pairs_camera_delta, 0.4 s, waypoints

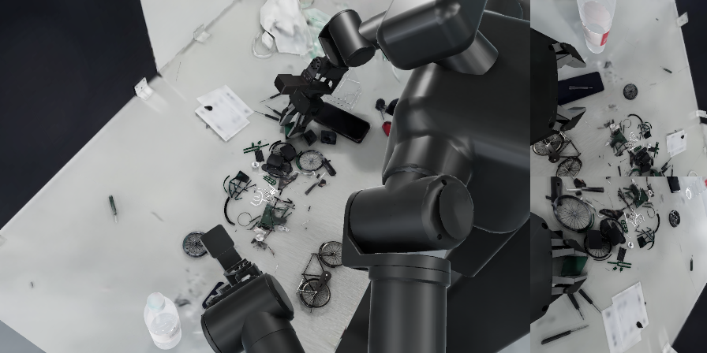R 67 -135 1338, -44 67 60, -46 -74 49, 39. L -69 231 993, -27 20 94, 79 -52 34, 80. Camera 1071, 0 -55 -84

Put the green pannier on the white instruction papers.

R: position x=+0 y=-25 z=-37 grip=-6 | L: rotation rx=+0.0 ry=+0.0 rz=+0.0 grip=+1
